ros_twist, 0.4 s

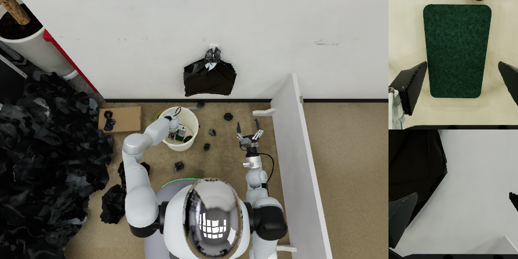R 464 -232 468, 97 14 20, -1 -79 61, 100. L 508 181 40, 1 0 -100, -96 27 -1, 82. Camera 36 40 1557, 33 0 -95, 1 -100 0

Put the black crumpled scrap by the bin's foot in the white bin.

right_twist: {linear: {x: 0.000, y: 0.000, z: 0.000}, angular: {x: 0.00, y: 0.00, z: 0.00}}
right_gripper: {position: 0.100}
left_twist: {linear: {x: -0.034, y: -0.015, z: 0.231}, angular: {x: -0.03, y: -0.02, z: -0.31}}
left_gripper: {position: 0.081}
